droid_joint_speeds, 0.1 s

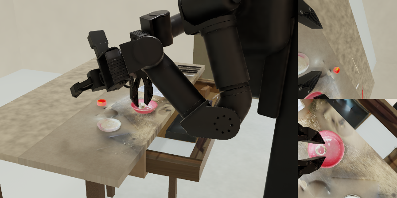R joints -77 -11 98 -96 16 20 81, 353 91 26, 1 0 -100, 37 93 1, 35. L joints 20 7 29 -154 -14 69 -57, 372 325 135, 78 -24 -57, -28 -96 2, 103. Camera -451 999 542, 60 -71 -38, -76 -65 1

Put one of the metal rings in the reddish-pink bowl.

[-0.01, 0.00, -0.01, 0.00, -0.01, 0.00, 0.03, 0.59, 0.00, 0.00, 0.00, 0.00, 0.00, 0.00, 0.00, 0.00]
